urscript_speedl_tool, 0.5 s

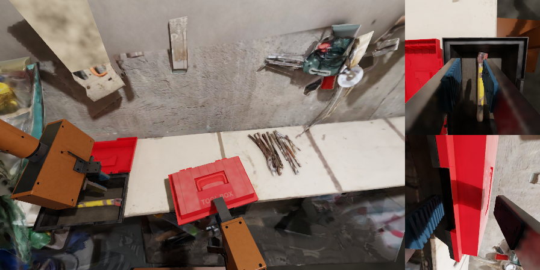R 43 480 120, -27 34 90, -11 -94 32, 56. L -256 456 184, 28 96 4, 8 2 -100, 23. Camera 566, 0 81 59, 100 0 0

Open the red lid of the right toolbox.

speedl(in_tool([0.000, 0.004, 0.015, 0.00, 0.00, 0.00]), a=5) # right
rq_move(93) # right
speedl(in_tool([0.000, 0.000, 0.000, 0.00, 0.00, 0.00]), a=5) # left
rq_move(194) # left
